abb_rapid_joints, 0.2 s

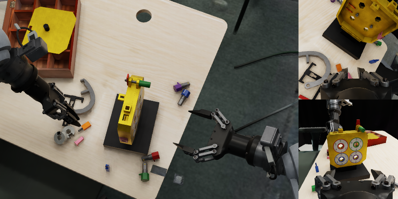R joints -40 61 -6 92 17 -14 -61, 419 81 117, 5 93 -36, 100 -5 0, 90. L joints 113 17 -41 -92 -72 20 50, 341 334 82, -4 -58 -81, -68 -58 45, 25. Camera 108 33 1015, 35 15 -92, 40 -92 0
T_ROB_R: MoveAbsJ [-40.5,61.3,-6.2,91.6,16.7,-14.1,-61.5], vmax, fine, tool0;
T_ROB_R: g_MoveTo 89.8;
T_ROB_L: MoveAbsJ [112.9,17.3,-40.7,-92.2,-72.2,19.7,50.3], vmax, fine, tool0;
T_ROB_L: g_MoveTo 24.6;

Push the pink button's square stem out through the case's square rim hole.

T_ROB_L: MoveAbsJ [110.4,20.2,-40.2,-97.2,-75.8,29.8,42.4], vmax, fine, tool0;
T_ROB_L: g_MoveTo 23.9;
